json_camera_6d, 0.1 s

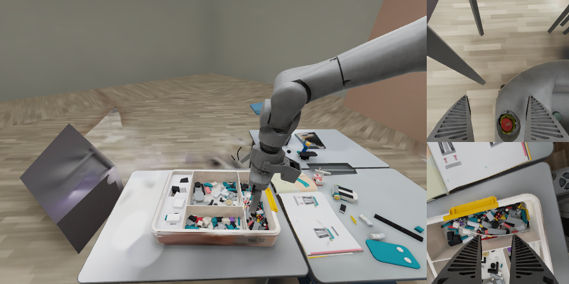R 140 208 605, -6 81 59, -27 55 -79, 63. L -241 603 545, 1 63 77, 100 1 -2, 119. Base. Camera 590, 0 -86 -51
{"right": {"position": [0.140, 0.208, 0.605], "rotation": [0.960, 0.205, -0.190, -0.274, 0.553, -0.787], "gripper": 0.063}, "left": {"position": [-0.241, 0.603, 0.545], "rotation": [0.019, -0.773, 0.634, 1.000, 0.011, -0.016], "gripper": 0.119}, "base": [0.000, 0.000, 0.000]}

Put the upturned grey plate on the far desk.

{"right": {"position": [0.138, 0.225, 0.621], "rotation": [0.963, 0.194, -0.190, -0.267, 0.553, -0.789], "gripper": 0.065}, "left": {"position": [-0.241, 0.603, 0.545], "rotation": [0.019, -0.772, 0.635, 1.000, 0.012, -0.015], "gripper": 0.119}, "base": [0.000, 0.000, 0.000]}
